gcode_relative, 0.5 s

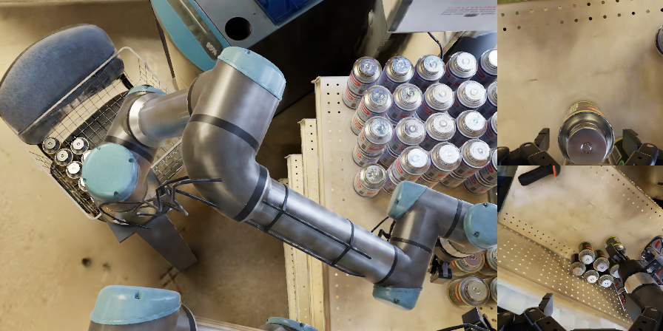R 373 -358 398, 46 4 -89, 0 100 5, 88. L 490 -207 77, 0 0 -100, 67 74 0, 88. Camera 57 -122 1312, 16 24 -96, 82 -57 0

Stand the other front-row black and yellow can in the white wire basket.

T1 G91 G1 X0.0 Y0.0 Z0.0 A0.0 B0.0 C0.0 S87.6
T2 G91 G1 X-0.1 Y-0.3 Z0.7 A-0.1 B-0.1 C0.0 S49.6
